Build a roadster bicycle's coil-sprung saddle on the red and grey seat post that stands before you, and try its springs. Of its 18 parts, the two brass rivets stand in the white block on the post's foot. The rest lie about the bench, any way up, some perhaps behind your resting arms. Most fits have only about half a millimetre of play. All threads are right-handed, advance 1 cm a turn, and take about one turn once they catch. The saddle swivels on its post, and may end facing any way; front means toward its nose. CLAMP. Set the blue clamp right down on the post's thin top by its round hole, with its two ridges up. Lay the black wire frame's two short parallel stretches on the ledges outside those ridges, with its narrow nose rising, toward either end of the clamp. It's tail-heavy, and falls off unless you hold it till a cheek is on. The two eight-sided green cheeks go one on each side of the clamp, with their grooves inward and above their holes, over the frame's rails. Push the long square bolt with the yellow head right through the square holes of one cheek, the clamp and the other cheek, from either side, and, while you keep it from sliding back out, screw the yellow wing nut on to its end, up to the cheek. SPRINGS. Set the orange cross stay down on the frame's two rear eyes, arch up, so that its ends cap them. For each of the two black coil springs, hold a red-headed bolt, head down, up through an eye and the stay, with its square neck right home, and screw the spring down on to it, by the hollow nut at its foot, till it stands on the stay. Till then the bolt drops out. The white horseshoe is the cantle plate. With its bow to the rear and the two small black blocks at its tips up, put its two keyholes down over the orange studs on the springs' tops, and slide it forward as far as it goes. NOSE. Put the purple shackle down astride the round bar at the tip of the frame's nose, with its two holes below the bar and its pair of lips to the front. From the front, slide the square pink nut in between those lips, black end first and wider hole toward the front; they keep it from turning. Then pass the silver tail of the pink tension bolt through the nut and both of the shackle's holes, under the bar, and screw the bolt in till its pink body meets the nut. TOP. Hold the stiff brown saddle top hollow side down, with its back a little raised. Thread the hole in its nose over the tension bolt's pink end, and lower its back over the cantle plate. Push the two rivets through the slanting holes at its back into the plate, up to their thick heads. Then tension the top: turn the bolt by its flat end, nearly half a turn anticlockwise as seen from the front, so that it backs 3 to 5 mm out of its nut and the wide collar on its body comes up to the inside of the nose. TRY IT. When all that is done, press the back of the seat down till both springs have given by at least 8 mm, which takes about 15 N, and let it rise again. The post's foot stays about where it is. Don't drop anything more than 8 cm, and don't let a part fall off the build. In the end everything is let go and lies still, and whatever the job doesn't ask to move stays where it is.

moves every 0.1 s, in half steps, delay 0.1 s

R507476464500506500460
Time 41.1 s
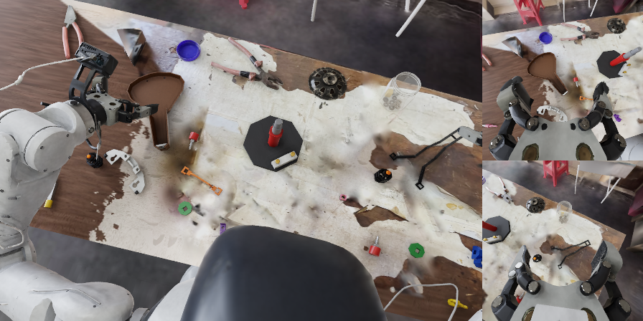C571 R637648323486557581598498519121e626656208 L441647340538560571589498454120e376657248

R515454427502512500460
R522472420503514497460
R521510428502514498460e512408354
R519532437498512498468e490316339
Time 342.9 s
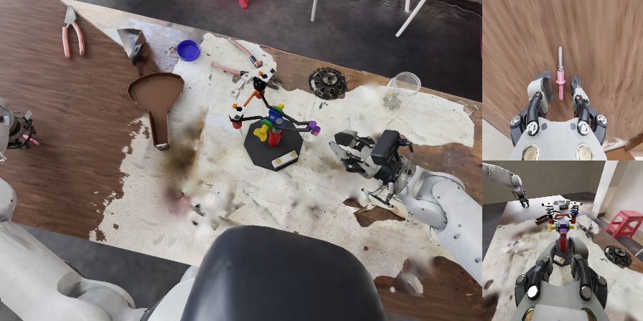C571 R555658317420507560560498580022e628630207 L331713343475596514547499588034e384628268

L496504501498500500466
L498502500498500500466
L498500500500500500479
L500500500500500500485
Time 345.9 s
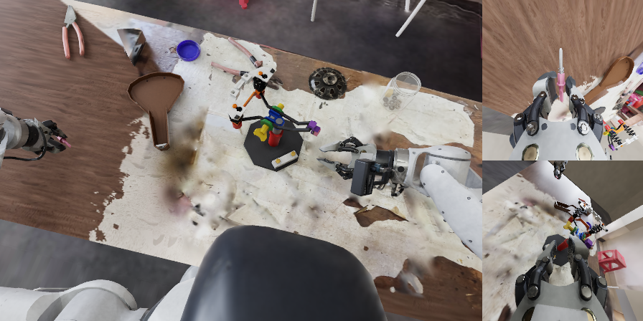C571 R545659307407527525506444583022e625626216 L373693333510594532548468582016e368637233

R493496497510492492500 L552500475500502492490e496470472
R493496495510492492500 L554502474500502492490
R490498492514486487500e492480510 L560498477504502489490
R488494490515484486500e490476512 L568496475505502487490
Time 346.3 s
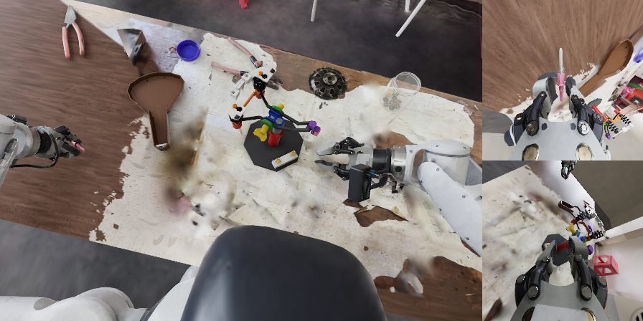C571 R543659305408533520495437578022e624624218 L385693329518592534546462580016e367633228

R495496495510492492500 L544496484502502491490
R495498495510492492500 L544496484500502492490
R490500492514486487500 L560492483501500485490
R486498491515484486500 L571492479503500483490
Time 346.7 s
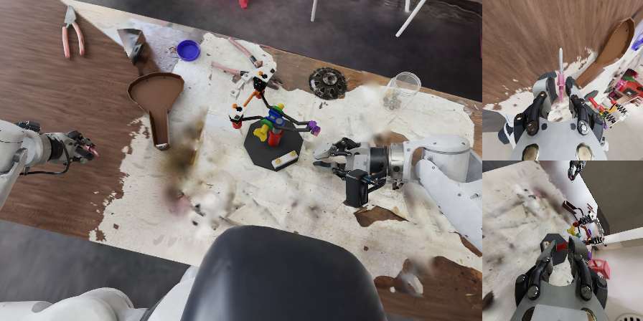C571 R541659303409539516483431571022e622621219 L396692325527589536543456579016e367633224

R491494496510490492500 L544496484502500491490
R492496493509490492500 L544496484500500492490
R490498492514488487500 L560494483501500485490
R488496492515486486500 L571494479501502484490
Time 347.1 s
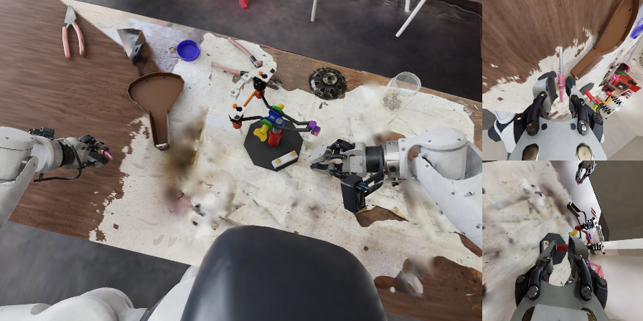C571 R540659302411545511471428563022e621619221 L407690322535586537538451579016e367633221

R490494492510490492500 L544496486502500489490
R492496491510490492500 L546494486502500489490e500526490
R490498490514486487500 L560492483501500485490e502534489
R485496489515484486500 L575490480503502483490
